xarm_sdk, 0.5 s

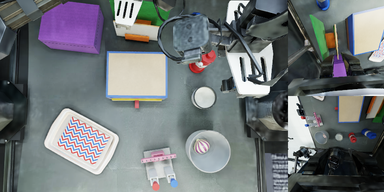R 78 -170 319, -17 -2 -98, 98 -3 -17, 62. L 269 26 146, -7 -2 -100, -98 16 6, 25. Camera -5 -1 700, 8 -3 -100, 0 -100 3
right.set_servo_cartesian([78.0, -170.5, 318.5, -170.1, 1.4, 88.6])
right.set_gripper_position(841)
left.set_servo_cartesian([269.1, 26.4, 146.3, 176.3, -1.9, -99.3])
left.set_gripper_position(345)

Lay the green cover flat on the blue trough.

right.set_servo_cartesian([78.0, -170.5, 318.6, -170.1, 1.4, 88.5])
right.set_gripper_position(848)
left.set_servo_cartesian([319.0, 14.4, 173.8, 179.5, -30.1, -97.6])
left.set_gripper_position(356)
